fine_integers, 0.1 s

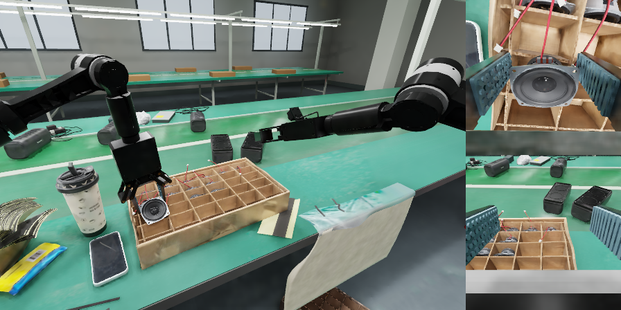R 685 -102 278, 80 45 -40, 48 -88 -1, 82. L 594 228 105, 15 -1 -99, 60 -79 10, 62. Base. Camera 97 0 495, 90 0 -43, 0 -100 1
68530,-10159,27846,-23381,-5933,-15355,8195,59376,22805,10511,29150,9867,2228,6208,0,0,0

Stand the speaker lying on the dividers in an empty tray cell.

68532,-10169,27867,-23367,-5918,-15380,8410,59466,23090,11146,29147,9943,2225,2102,-1,2,0
